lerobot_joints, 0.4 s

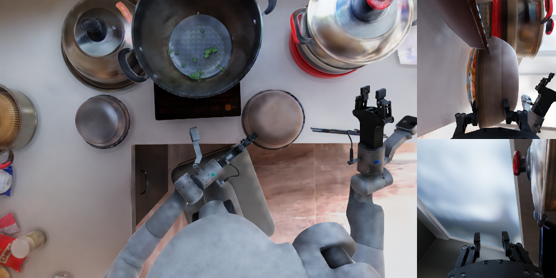R joints -57 10 46 -115 131 35 39, 248 -472 254, 90 -3 44, 45 8 -89, 33. L joints 1 19 60 -108 -99 11 10, 241 -206 56, 32 -93 -15, 5 -14 99, 36. Camera 279 -107 770, 1 4 -100, -35 -94 -4
{"right_j1.pos": -57.2, "right_j2.pos": 10.3, "right_j3.pos": 45.6, "right_j4.pos": -115.1, "right_j5.pos": 131.3, "right_j6.pos": 35.0, "right_j7.pos": 39.0, "right_grip.pos": 47, "left_j1.pos": 0.7, "left_j2.pos": 18.8, "left_j3.pos": 60.5, "left_j4.pos": -107.8, "left_j5.pos": -98.8, "left_j6.pos": 10.6, "left_j7.pos": 9.9, "left_grip.pos": 51}

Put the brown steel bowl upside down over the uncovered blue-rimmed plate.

{"right_j1.pos": -57.2, "right_j2.pos": 10.3, "right_j3.pos": 45.6, "right_j4.pos": -115.1, "right_j5.pos": 131.3, "right_j6.pos": 35.0, "right_j7.pos": 39.0, "right_grip.pos": 46, "left_j1.pos": 0.8, "left_j2.pos": 18.4, "left_j3.pos": 60.8, "left_j4.pos": -107.5, "left_j5.pos": -98.4, "left_j6.pos": 10.4, "left_j7.pos": 10.1, "left_grip.pos": 53}
